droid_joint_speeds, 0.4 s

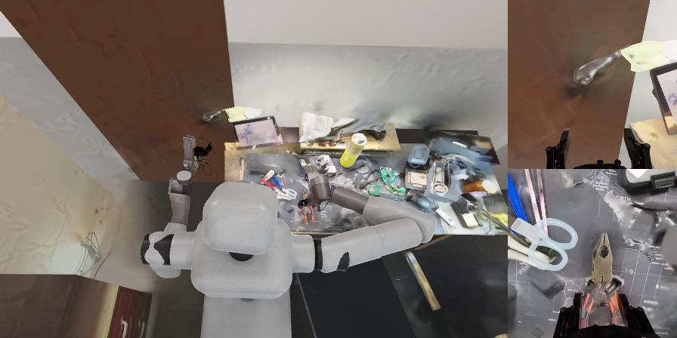R joints 84 74 -113 -125 132 35 -56, 293 -262 39, 12 3 -99, 12 -99 -1, 47. L joints 1 10 2 -101 -7 28 -5, 567 236 108, 94 -14 -31, -15 -99 0, 70. Camera -164 -32 1217, 48 1 -88, 3 -100 0

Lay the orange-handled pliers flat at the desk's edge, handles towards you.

[-0.07, -0.08, -0.04, 0.06, -0.08, -0.08, 0.03, 0.16, 0.00, 0.00, 0.00, 0.00, 0.00, 0.00, 0.00, 0.00]
